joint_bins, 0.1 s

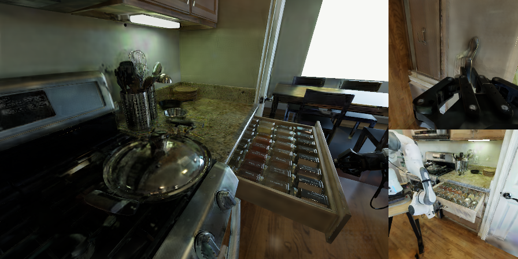R joints -45 57 -15 -111 90 108 -78, 409 -333 -121, 73 46 -50, 41 29 87, 14. Camera 196 483 358, 79 -42 -46, -47 -88 -1

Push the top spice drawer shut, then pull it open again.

131 128 131 129 132 131 129 0
